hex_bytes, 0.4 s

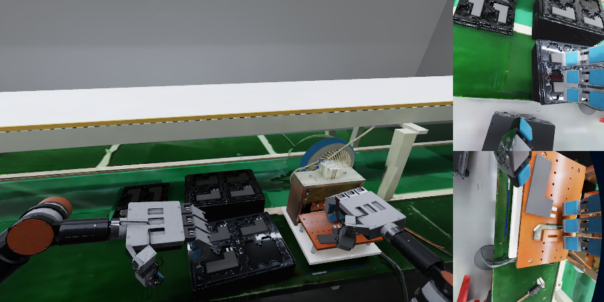R 360 556 452, 14 99 3, -37 8 -93, 75, tips -101 -53 143, -122 -144 145, -94 -161 142, -68 -178 139. L -134 507 320, -21 97 14, 67 4 74, 77, tips -103 55 141, -120 147 144, -92 163 142, -60 173 139. Base. Camera 700, 0 50 87, 100 0 0

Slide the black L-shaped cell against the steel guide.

80482C7EB7F57EE7FE6F38008008007F87F48017F87F48017F97F480180080080080080080077D800800800800800800800800800800800800800800800
